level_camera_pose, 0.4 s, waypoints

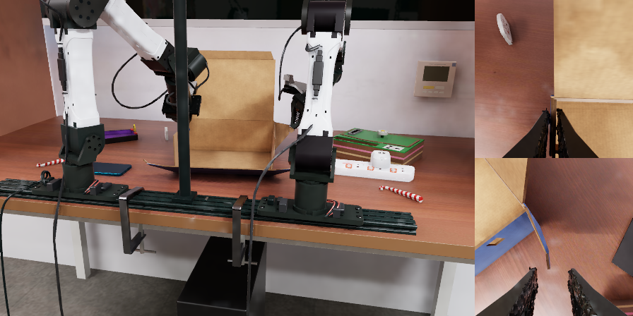R 175 267 1149, -37 86 36, 69 0 72, 26. L -149 273 1173, 4 77 64, 100 2 -8, 5. Camera 367, 0 31 95, 100 -1 0
R544567537463586536569500572026 L463568543504577564600502492005

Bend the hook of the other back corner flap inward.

R542571538465587535570500571026 L463568543504577564600502492002
